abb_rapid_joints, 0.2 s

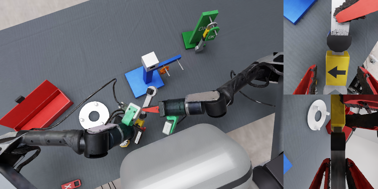R joints 15 131 -27 -72 -49 -53, 298 -23 213, 35 82 -46, -5 51 86, 15. L joints -32 147 -32 27 67 -68, 257 28 195, 6 -53 -85, -77 -56 29, 49. Camera 204 34 919, 21 -9 -97, -39 -92 0
T_ROB_R: MoveAbsJ [14.9,131.1,-26.5,-71.6,-49.4,-52.5], vmax, fine, tool0;
T_ROB_R: g_MoveTo 15.4;
T_ROB_L: MoveAbsJ [-32.5,146.7,-31.7,27.1,66.9,-68.1], vmax, fine, tool0;
T_ROB_L: g_MoveTo 49.1;

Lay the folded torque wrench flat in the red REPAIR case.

T_ROB_R: g_MoveTo 0.0;
T_ROB_L: MoveAbsJ [-31.7,147.3,-32.2,28.0,67.5,-67.5], vmax, fine, tool0;
T_ROB_L: g_MoveTo 6.8;
